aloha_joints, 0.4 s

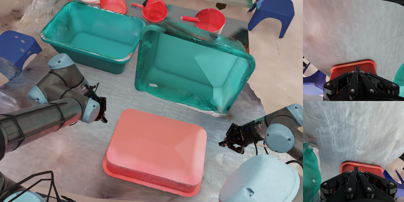R joints 62 -85 120 -105 -68 -135, 432 -277 104, -11 48 -87, -97 -22 0, 1. L joints 79 -85 129 -131 -120 94, 403 230 97, -13 -48 -87, 97 -25 0, 0. Camera -6 1 956, 55 6 -84, 24 -97 9
[1.371, -1.490, 2.243, -2.287, -2.089, 1.637, 0.00, 1.084, -1.482, 2.099, -1.834, -1.186, -2.353, 0.01]

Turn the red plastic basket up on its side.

[1.371, -1.490, 2.243, -2.286, -2.089, 1.637, 0.00, 1.077, -1.516, 2.168, -1.844, -1.196, -2.407, 0.00]
